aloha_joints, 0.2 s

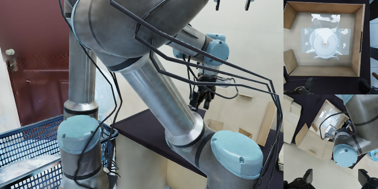R joints 45 -127 88 -71 -70 -41, 320 -209 559, 47 2 -88, -1 100 1, 87. L joints 29 -83 108 -112 -84 -117, 375 -145 157, 6 9 -99, -82 57 1, 87. Camera -459 -83 498, 92 22 -31, 23 -97 0
[0.502, -1.454, 1.890, -1.956, -1.474, -2.039, 0.99, 0.787, -2.222, 1.534, -1.235, -1.218, -0.721, 0.99]

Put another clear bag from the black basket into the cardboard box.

[0.502, -1.457, 1.889, -1.953, -1.474, -2.039, 1.00, 0.787, -2.222, 1.534, -1.235, -1.218, -0.721, 0.99]
